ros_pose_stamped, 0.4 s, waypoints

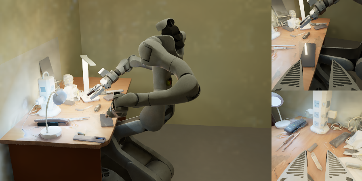R 282 -12 83, 49 66 -57, 81 -59 1, 64. L -54 198 92, 50 -64 -58, -79 -61 0, 93. Base. Camera -890 1518 818, 44 -83 -34, -88 -47 0
right_pose: {position: {x: 0.2821, y: -0.0117, z: 0.0833}, orientation: {x: -0.790, y: -0.404, z: -0.414, w: 0.206}}
right_gripper: {position: 0.0638}
left_pose: {position: {x: -0.0537, y: 0.1981, z: 0.0917}, orientation: {x: 0.798, y: -0.389, z: 0.414, w: 0.202}}
left_gripper: {position: 0.0931}
base: {forward: 0.0000, left: 0.0000, turn_left: 0.000}

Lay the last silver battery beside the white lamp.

right_pose: {position: {x: 0.3466, y: -0.1281, z: 0.0819}, orientation: {x: -0.826, y: -0.324, z: -0.429, w: 0.168}}
right_gripper: {position: 0.0657}
left_pose: {position: {x: -0.0535, y: 0.1982, z: 0.0918}, orientation: {x: 0.798, y: -0.389, z: 0.415, w: 0.202}}
left_gripper: {position: 0.0942}
